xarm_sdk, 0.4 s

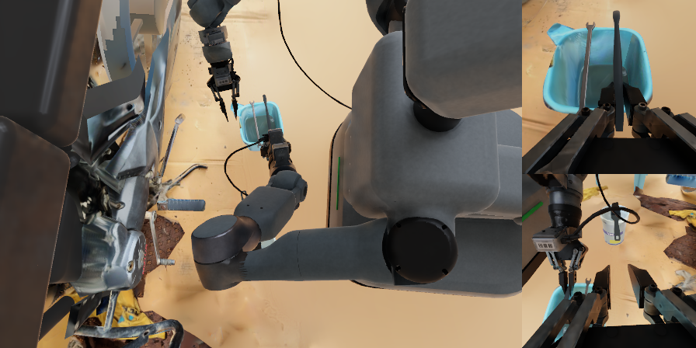R 361 -155 291, -23 79 -57, 95 30 3, 23. L 245 -164 147, 18 -73 -66, -97 -24 0, 10. Camera 253 251 1383, 1 -22 -98, -100 -7 0
right.set_servo_cartesian([361.3, -154.6, 291.1, 176.9, -55.1, 110.3])
right.set_gripper_position(193)
left.set_servo_cartesian([245.3, -163.8, 147.0, -179.8, -48.7, -76.3])
left.set_gripper_position(87)

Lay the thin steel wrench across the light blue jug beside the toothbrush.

right.set_servo_cartesian([361.4, -154.4, 291.3, 176.9, -55.1, 110.3])
right.set_gripper_position(197)
left.set_servo_cartesian([245.5, -162.6, 143.8, -179.8, -48.5, -76.4])
left.set_gripper_position(231)
